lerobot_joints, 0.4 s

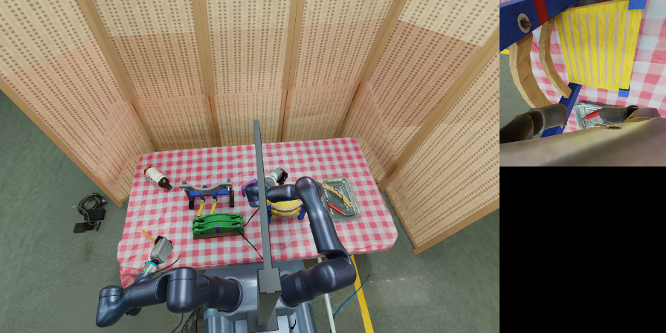R joints 102 -83 26 -78 61 84 241, 440 -152 206, -27 -38 -88, 96 -6 -27, 34, tips -11 91 121, -27 119 148, -30 76 98, -43 78 82, -58 81 72. L joints 0 -83 -7 -59 -64 -69 -125, 273 459 38, 43 44 -79, 71 -70 0, 33, tips -3 90 120, 15 116 148, 17 78 90, 32 83 76, 51 85 69. Camera -151 23 1282, 56 -2 -83, -7 -100 -2
{"right_j1.pos": 102.3, "right_j2.pos": -82.8, "right_j3.pos": 26.2, "right_j4.pos": -77.6, "right_j5.pos": 61.0, "right_j6.pos": 84.4, "right_j7.pos": 240.7, "right_grip.pos": 35, "right_thumb_x.pos": -11.0, "right_thumb_y.pos": 90.7, "right_thumb_z.pos": 120.6, "right_index_x.pos": -27.2, "right_index_y.pos": 118.8, "right_index_z.pos": 148.4, "right_middle_x.pos": -29.7, "right_middle_y.pos": 76.4, "right_middle_z.pos": 97.7, "right_ring_x.pos": -42.9, "right_ring_y.pos": 78.3, "right_ring_z.pos": 81.5, "right_little_x.pos": -58.5, "right_little_y.pos": 81.2, "right_little_z.pos": 72.2, "left_j1.pos": 0.1, "left_j2.pos": -82.8, "left_j3.pos": -6.5, "left_j4.pos": -59.4, "left_j5.pos": -63.6, "left_j6.pos": -69.1, "left_j7.pos": -125.3, "left_grip.pos": 34, "left_thumb_x.pos": -2.7, "left_thumb_y.pos": 89.9, "left_thumb_z.pos": 119.8, "left_index_x.pos": 15.4, "left_index_y.pos": 116.2, "left_index_z.pos": 147.8, "left_middle_x.pos": 16.8, "left_middle_y.pos": 78.3, "left_middle_z.pos": 90.4, "left_ring_x.pos": 31.8, "left_ring_y.pos": 83.4, "left_ring_z.pos": 75.8, "left_little_x.pos": 50.5, "left_little_y.pos": 85.5, "left_little_z.pos": 68.5}

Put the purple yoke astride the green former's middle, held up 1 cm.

{"right_j1.pos": 92.5, "right_j2.pos": -79.7, "right_j3.pos": 35.2, "right_j4.pos": -73.6, "right_j5.pos": 59.2, "right_j6.pos": 65.7, "right_j7.pos": 229.7, "right_grip.pos": 41, "right_thumb_x.pos": -11.0, "right_thumb_y.pos": 90.8, "right_thumb_z.pos": 120.6, "right_index_x.pos": -27.2, "right_index_y.pos": 118.4, "right_index_z.pos": 148.3, "right_middle_x.pos": -29.7, "right_middle_y.pos": 76.4, "right_middle_z.pos": 97.7, "right_ring_x.pos": -42.9, "right_ring_y.pos": 78.3, "right_ring_z.pos": 81.6, "right_little_x.pos": -58.4, "right_little_y.pos": 81.2, "right_little_z.pos": 72.0, "left_j1.pos": 0.1, "left_j2.pos": -82.8, "left_j3.pos": -6.5, "left_j4.pos": -59.4, "left_j5.pos": -63.6, "left_j6.pos": -69.1, "left_j7.pos": -125.3, "left_grip.pos": 40, "left_thumb_x.pos": -2.7, "left_thumb_y.pos": 89.9, "left_thumb_z.pos": 119.7, "left_index_x.pos": 15.4, "left_index_y.pos": 116.0, "left_index_z.pos": 147.7, "left_middle_x.pos": 16.8, "left_middle_y.pos": 78.3, "left_middle_z.pos": 90.4, "left_ring_x.pos": 31.8, "left_ring_y.pos": 83.4, "left_ring_z.pos": 75.8, "left_little_x.pos": 50.5, "left_little_y.pos": 85.5, "left_little_z.pos": 68.5}
